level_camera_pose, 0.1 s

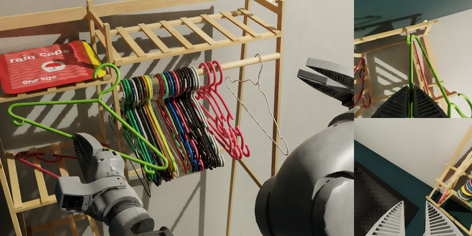R 275 411 824, -92 -31 23, -14 81 56, 37. L -206 545 763, -46 -1 89, 25 -96 12, 8. Camera 824, 0 54 84, 100 0 0
R569603456408469523486581556037 L448636441454499589525404512008

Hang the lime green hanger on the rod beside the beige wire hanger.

R569602455408468523486581556038 L450635440453497588523403509000
